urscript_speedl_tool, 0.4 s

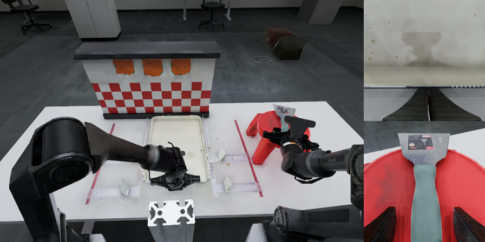R 376 487 435, 32 46 83, 93 -1 -36, 56. L -24 618 296, 0 99 17, 100 -1 4, 0. Camera 637, 0 70 72, 100 1 0

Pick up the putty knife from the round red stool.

speedl(in_tool([0.000, 0.000, 0.000, 0.00, -0.04, -0.02]), a=5) # right
rq_move(116) # right
speedl(in_tool([0.000, 0.002, -0.073, 0.00, 0.00, 0.00]), a=5) # left
rq_move(255) # left
